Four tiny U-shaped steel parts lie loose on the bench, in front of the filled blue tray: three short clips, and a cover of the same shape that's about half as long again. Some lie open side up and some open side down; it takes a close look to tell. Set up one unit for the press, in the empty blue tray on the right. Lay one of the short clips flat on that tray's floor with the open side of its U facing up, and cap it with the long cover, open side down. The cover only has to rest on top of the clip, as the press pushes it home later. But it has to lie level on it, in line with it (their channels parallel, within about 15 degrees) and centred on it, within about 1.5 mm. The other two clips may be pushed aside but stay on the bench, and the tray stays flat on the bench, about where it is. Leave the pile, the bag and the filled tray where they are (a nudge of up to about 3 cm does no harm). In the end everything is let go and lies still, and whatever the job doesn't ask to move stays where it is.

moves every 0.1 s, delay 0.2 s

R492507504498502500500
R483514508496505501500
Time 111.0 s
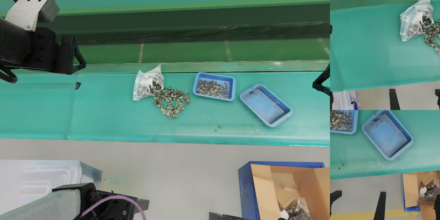C561 R574568298505590544599502484090 L437565319505588548599502485090

R474523511494508501500
R471527514494511501500
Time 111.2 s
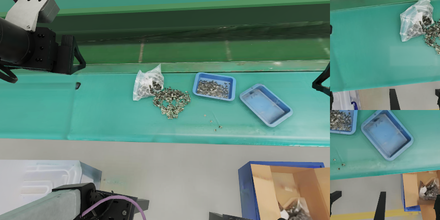C561 R570571299505591542599502483090 L437565319505588548599502485090

R473529515494514501500
R485519511496513500500
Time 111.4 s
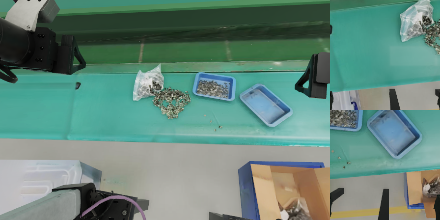C561 R565574300505592538598502482090 L437565319505588548599502485090

R486519512496514500500
R484521512496514500500
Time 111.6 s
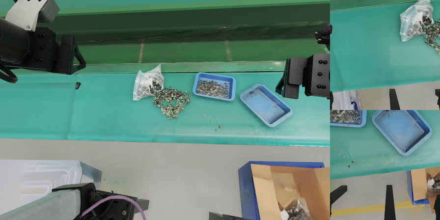C561 R561579302505594535598502478090 L437565319505588548599502485090

R475528513494513501500
R482522509495511500500
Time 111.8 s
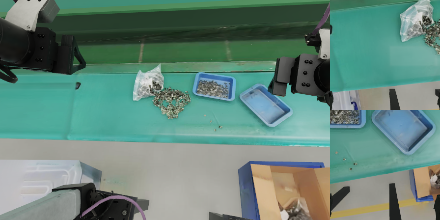C561 R559581304507594533596502473090 L437565319505588548599502485090

R484522510496512500500
R483523510496513500500
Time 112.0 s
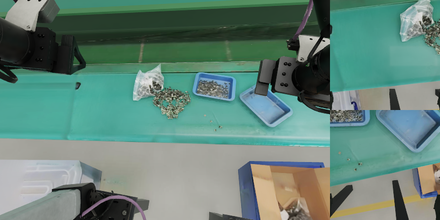C561 R553587306508596528595502468090 L437565319505588548599502485090

R477530512494513501500
R483524508495510501500
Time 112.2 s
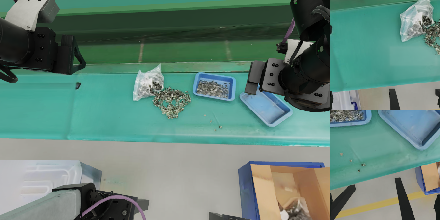C561 R551589308508596527593502464090 L437565319505588548599502485090

R485525508495511501500
R484526508496512501500
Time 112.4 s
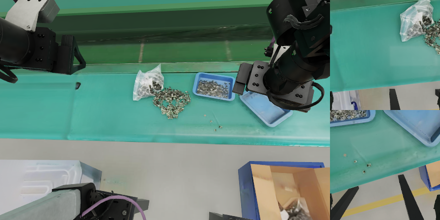C561 R547595310508597522591502459090 L437565319505588548599502485090

R478533510494512501500
R483527506495509500500
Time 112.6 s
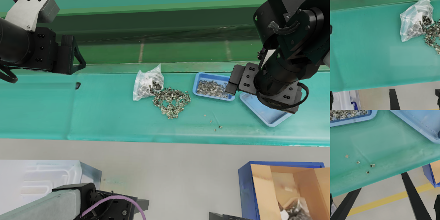C561 R544599312508598519589502454090 L437565319505588548599502485090

R485528505495510501500
R485529505495511502500
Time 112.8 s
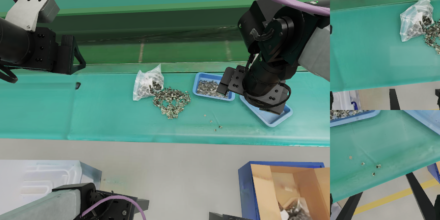C561 R541603313508598516588501452090 L437565319505588548599502485090

R480536507493511502500
R483530504494508502500
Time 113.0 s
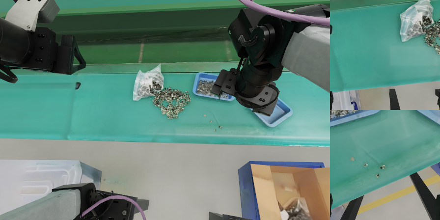C561 R540606314508599515585501447090 L437565319505588548599502485090

R484529502495508503500
R487525501496509503500
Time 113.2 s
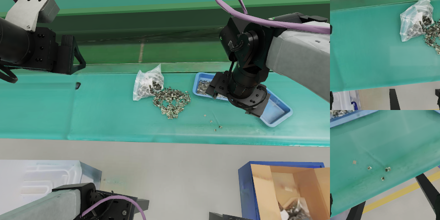C561 R537613315508599510583499444090 L437565319505588548599502485090

R487527501495508503500
R487528499494507503500
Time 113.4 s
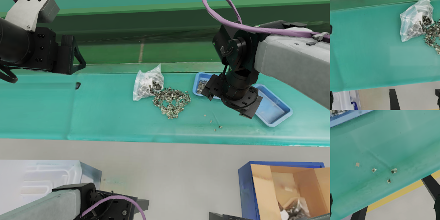C561 R535617317506599510580501440090 L437565319505588548599502485090

R488524498494506503500
R491516497496504502500
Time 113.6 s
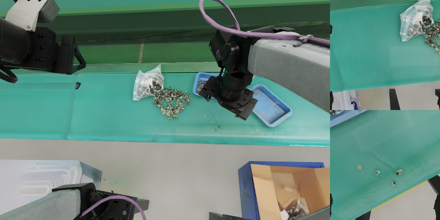C561 R533621318505600508578501437090 L437565319505588548599502485090

R493513496495504502500
R494512496495504502500
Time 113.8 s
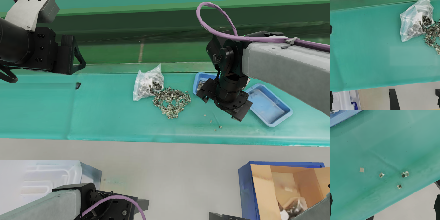C561 R533623318504600507576501436090 L437565319505588548599502485090

R494514495494505502500
R495513495494505502500
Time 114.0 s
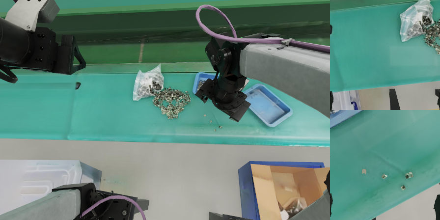C561 R532625318503600506575502434090 L437565319505588548599502485090

R495512496494505502500
R495511496495505502500
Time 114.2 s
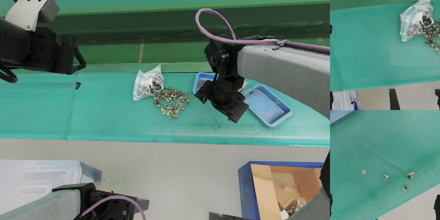C561 R531626318502600504574501432090 L437565319505588548599502485090

R496509497495505502500
R497505497496503501500
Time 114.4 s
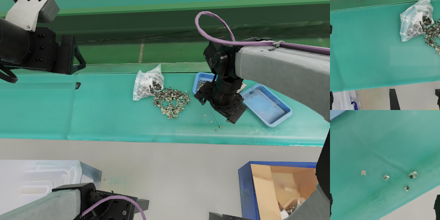C561 R531628318501600502572501431090 L437565319505588548599502485090

R498502497497502501500
R499501498
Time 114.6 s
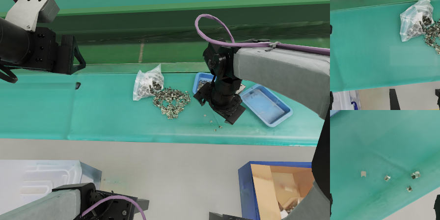C561 R530629318500600502571501430090 L437565319505588548599502485090

R500500498
R500500497
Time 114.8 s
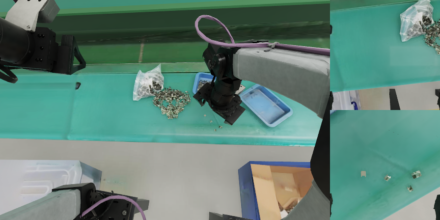C561 R530629318500600502571501429090 L437565319505588548599502485090

R500500497
R500500497
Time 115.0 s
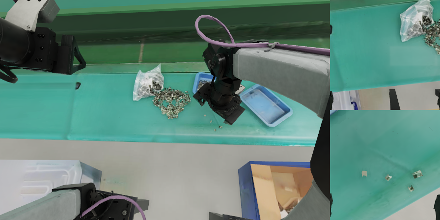C561 R530629318500600501570501429090 L437565319505588548599502485090

R501500497
R501500497
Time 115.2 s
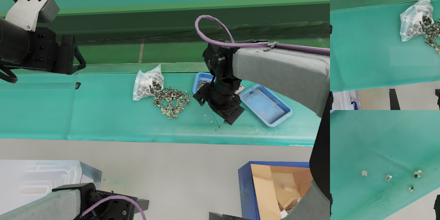C561 R530629318500600501570501429090 L437565319505588548599502485090

R501500498
hold
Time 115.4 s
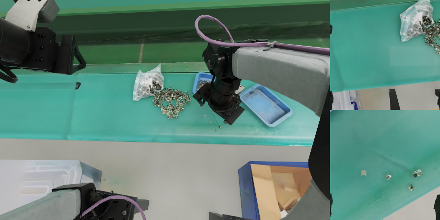C561 R530629317500600500570500429090 L437565319505588548599502485090

hold
hold
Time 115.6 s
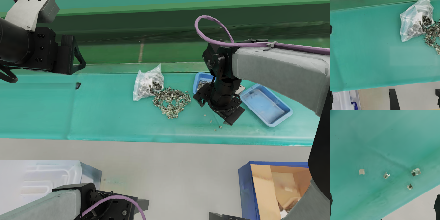C561 R530629317500600499570500429090 L437565319505588548599502485090

hold
R497502503500500500460
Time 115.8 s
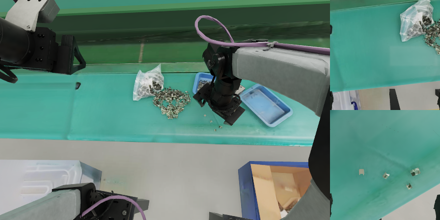C561 R530629317500600499570500429090 L437565319505588548599502485090

R493505506500500500460
R490510509500501500460
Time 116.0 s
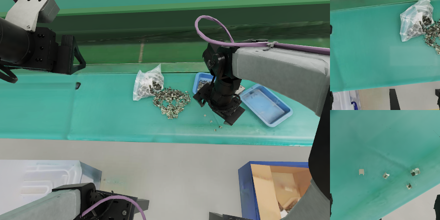C561 R530629318500600499570500429060 L437565319505588548599502485090

R487514510500500500474
R486516509501500500484
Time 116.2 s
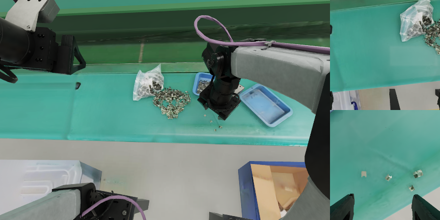C561 R530631319500600499570499428041 L437565319505588548599502485090

R487516509
R490513508
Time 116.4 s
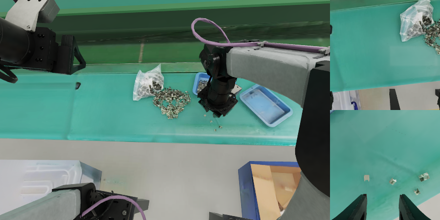C561 R528633319501600497570497428025 L437565319505588548599502485090

R492511508503500500500
R494510507
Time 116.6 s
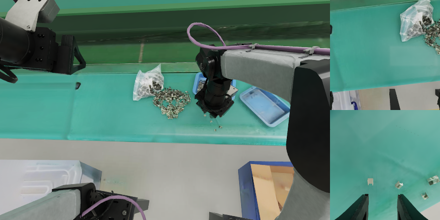C561 R527636320501600497569497428025 L437565319505588548599502485090

R495508505
R496507505
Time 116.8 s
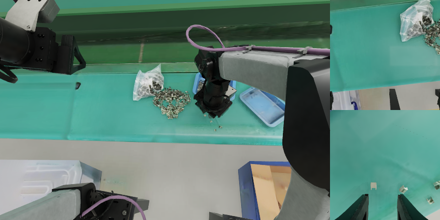C561 R526638321501600497569497428025 L437565319505588548599502485090

R496507503
R497509502
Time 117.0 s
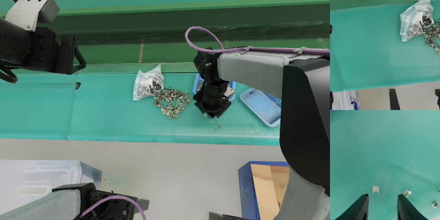C561 R526638321500600498569498428025 L437565319505588548599502485090

R497510501
R497510500
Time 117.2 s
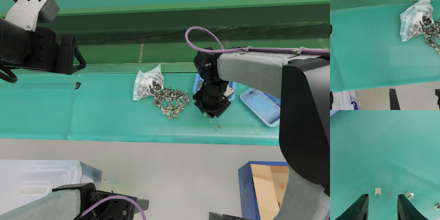C561 R526638322500600498569499428025 L437565319505588548599502485090

R498509498
R498508497
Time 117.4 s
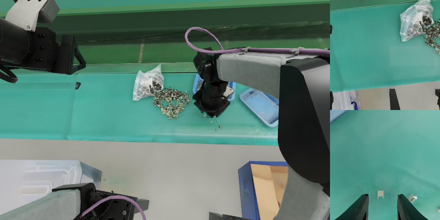C561 R526639322500600499569499428025 L437565319505588548599502485090

R498507497
R498506497
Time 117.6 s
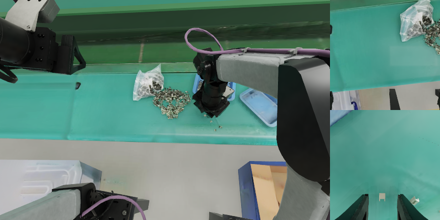C561 R526640322500600499569499428025 L437565319505588548599502485090

R498506496
R498505496
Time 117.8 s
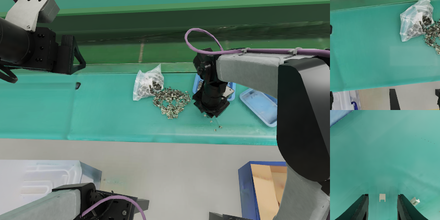C561 R526640322500600499569499428025 L437565319505588548599502485090

R499505497
R500502499
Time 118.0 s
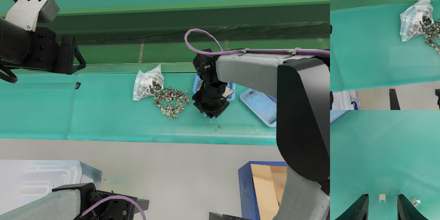C561 R525641322500600499569499428025 L437565319505588548599502485090

hold
hold
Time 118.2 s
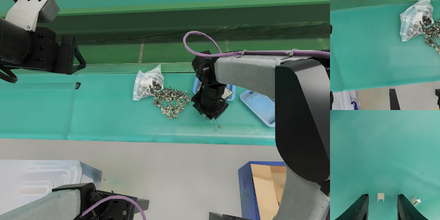C561 R525641322500600499570499428025 L437565319505588548599502485090

hold
R501502500
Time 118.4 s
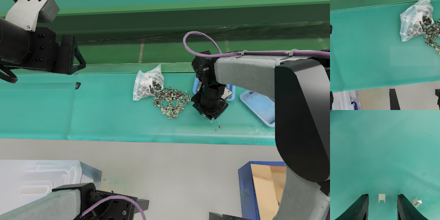C561 R525641322500600499570499428025 L437565319505588548599502485090

R501503500
R501503500500500500495
R501503500500500500495
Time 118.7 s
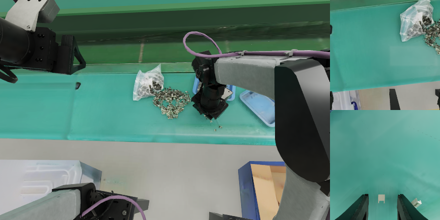C561 R525641322500600499570499428025 L437565319505588548599502485090

R501503499499500500495
R501503498499500500495
